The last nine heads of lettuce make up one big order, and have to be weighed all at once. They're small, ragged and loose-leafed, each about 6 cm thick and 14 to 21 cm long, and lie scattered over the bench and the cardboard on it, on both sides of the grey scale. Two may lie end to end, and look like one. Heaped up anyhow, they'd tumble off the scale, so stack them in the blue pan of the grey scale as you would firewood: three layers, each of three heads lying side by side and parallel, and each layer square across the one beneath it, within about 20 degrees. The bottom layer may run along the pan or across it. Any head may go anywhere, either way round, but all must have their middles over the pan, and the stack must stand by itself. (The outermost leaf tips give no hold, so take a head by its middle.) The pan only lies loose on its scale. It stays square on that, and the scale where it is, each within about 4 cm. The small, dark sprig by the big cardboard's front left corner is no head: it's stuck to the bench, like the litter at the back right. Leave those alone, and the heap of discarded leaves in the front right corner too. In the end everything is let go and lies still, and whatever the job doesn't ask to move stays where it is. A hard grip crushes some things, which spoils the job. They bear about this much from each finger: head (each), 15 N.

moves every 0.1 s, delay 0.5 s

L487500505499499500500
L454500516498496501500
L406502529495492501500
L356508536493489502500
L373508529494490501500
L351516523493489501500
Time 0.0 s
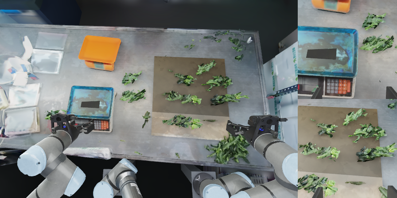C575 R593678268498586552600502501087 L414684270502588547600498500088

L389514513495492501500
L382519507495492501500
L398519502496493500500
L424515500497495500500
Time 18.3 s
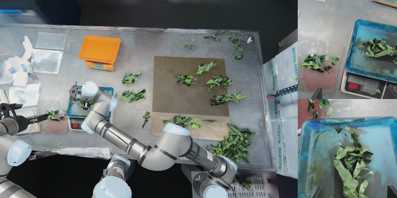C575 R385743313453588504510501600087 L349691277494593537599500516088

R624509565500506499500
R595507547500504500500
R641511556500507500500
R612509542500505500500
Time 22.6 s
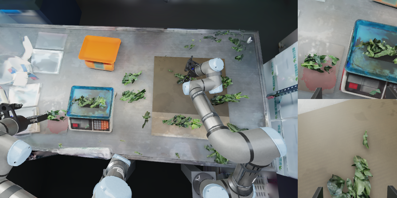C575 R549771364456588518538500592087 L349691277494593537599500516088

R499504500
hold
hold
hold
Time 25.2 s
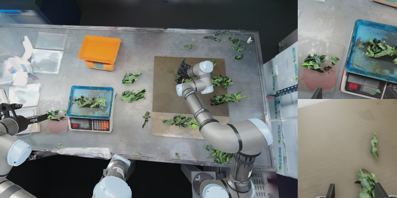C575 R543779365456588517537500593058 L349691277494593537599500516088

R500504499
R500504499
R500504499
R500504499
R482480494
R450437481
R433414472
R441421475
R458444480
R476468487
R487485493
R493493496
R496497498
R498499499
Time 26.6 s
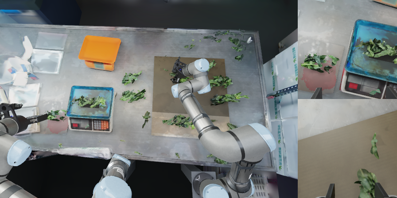C575 R530762360456588517537501593058 L349691277494593537599500516088

hold
hold
hold
hold
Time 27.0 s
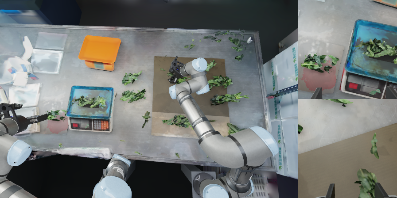C575 R527758358456588517537501593058 L349691277494593537599500516088

hold
R491499501
R462494503500498500500
R418486504500496499500
R365477500500493499500
R379480498500493499500
R341473486500491499500
R378479486500493499500
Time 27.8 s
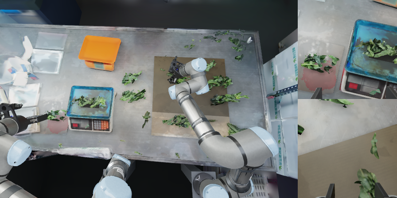C575 R526758358456588517537501593058 L349691277494593537599500516088

R338472469500492499500
R374478472500494499500
R334470449500492500500
R371477456500493500500
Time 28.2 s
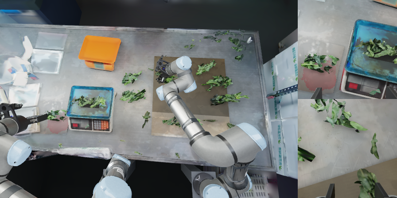C575 R498753357456589515532500595058 L349691277494593537599500516088

R404482465500495500500
R374476442500493500500
R402481453500495500500
R362472422500493500500
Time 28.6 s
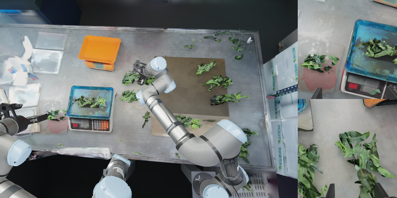C575 R464747350456589512526500597058 L349691277494593537599500516088

R391478435500494500500
R369473410500493501500
R402480429500494501500
R392476413500494501500
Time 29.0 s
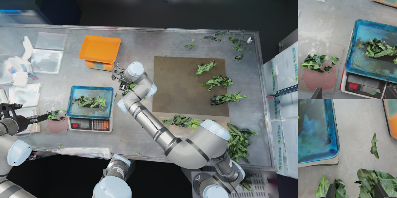C575 R435741337455589510521500598058 L349691277494593537599500516088

R421483433500495501500
R421482427500495501500
R436485438500496500500
R454489454
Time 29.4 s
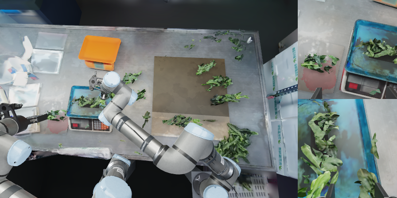C575 R411736321455589508516500599058 L349691277494593537599500516088

R470493469
R484497483
R492499491
R497500496
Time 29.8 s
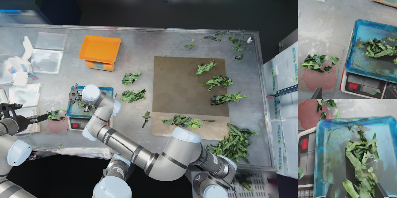C575 R388730301453588505511500599058 L349691277494593537599500516088

hold
R502501503
R503501504
R503501504
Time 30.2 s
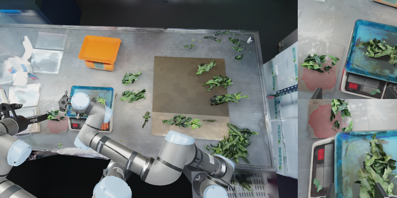C575 R381728293454588505510500600058 L349691277494593537599500516088

R503501504
R502501503
hold
hold
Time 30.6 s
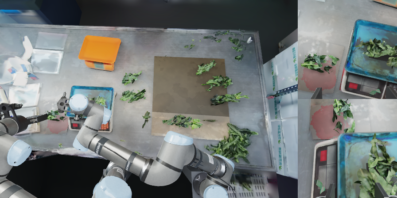C575 R380728292454589505510500600058 L349691277494593537599500516088

hold
hold
hold
R498516499
R497551500
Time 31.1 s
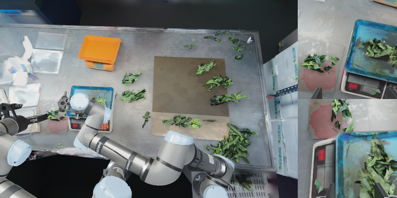C575 R381729293454588505510500600058 L349691277494593537599500516088

R498586499
R500595499
R501576498
R502551498
R501528498
R501514499
R500507499
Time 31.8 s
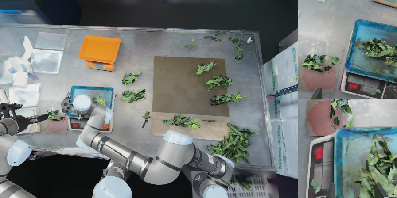C575 R380738293454588505510500600058 L349691277494593537599500516088

R500503499
hold
hold
hold
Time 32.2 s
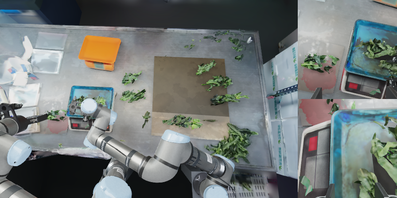C575 R381753293454588505510500600058 L349691277494593537599500516088

R500502500
R500506500
R500506500500500500505
R500505500500500500505
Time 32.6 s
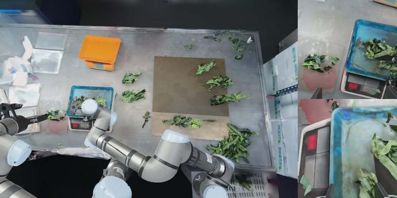C575 R381754293454588505510500600058 L349691277494593537599500516088

R500503500500500500505
R500501501500500500505
R500494501
R500488500
R500482500
R500476501
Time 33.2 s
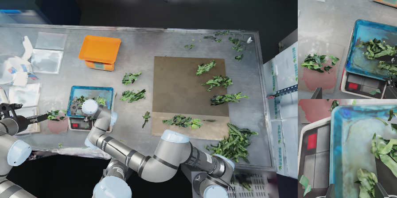C575 R381756293454588505510500600060 L349691277494593537599500516088

R500471501
R500469501
R500469501
R500473501
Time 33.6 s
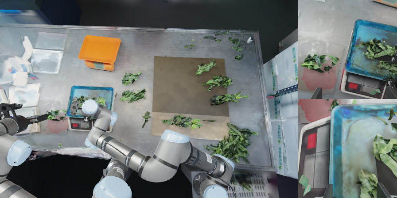C575 R381756293454589505510500600063 L349691277494593537599500516088

R500473500500500501524
R500472500500500501524
R500471500500500501524
R500470501500500501524
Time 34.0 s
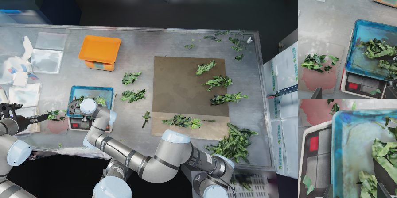C575 R381750293454589505510500600063 L349691277494593537599500516088

R500470501500500501515
R500475501
R500481501
R501487501
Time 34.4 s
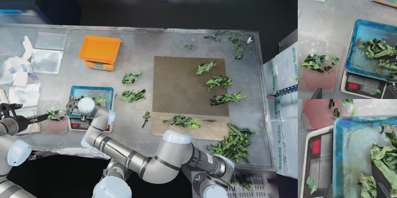C575 R381745293454589504510500600072 L349691277494593537599500516088

R501490501
R501492501
R501494501
R500496501
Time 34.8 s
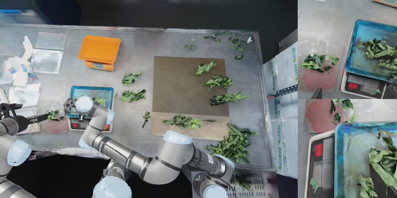C575 R380740292454589504510500600087 L349691277494593537599500516088

R500498501
hold
hold
hold
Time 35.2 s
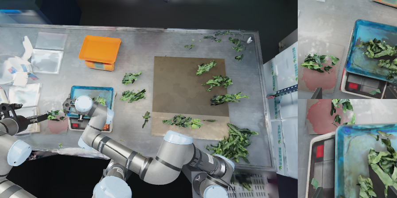C575 R381738293453588504510500600087 L349691277494593537599500516088

hold
hold
hold
hold
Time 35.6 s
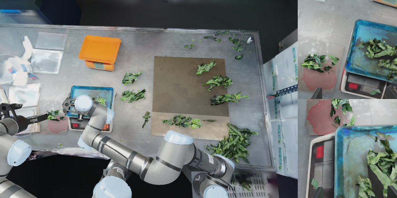C575 R381737293453588504510500600087 L349691277494593537599500516088

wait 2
R503502503
R512504514500499498500
R526507530500499497500
R545511550501498495500
R566513570501497494500
R588517588501496493500
R574514572500496495500
R592516582500495494500
R611517590499494494500
R593514573499495495500
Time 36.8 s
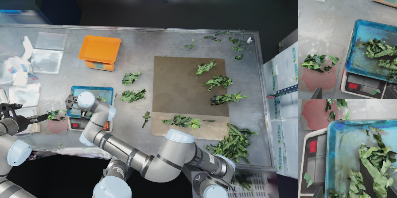C575 R387739301455589504508499600087 L349691277494593537599500516088

R617516582499495494500
R589512560499496496500
R616515570498495496500
R590511552498496497500
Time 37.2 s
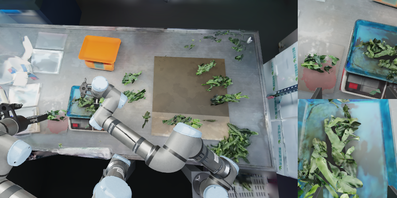C575 R404742319459591504505498600087 L349691277494593537599500516088

R622514562497495497500
R596511547498496498500
R630514555497495498500
R602510541497496499500
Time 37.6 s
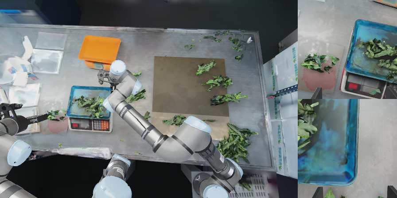C575 R429746339463593501501499600087 L349691277494593537599500516088

R637513546496495499500
R607509534497496500500
R641511536496495501500
R609508526497496501500
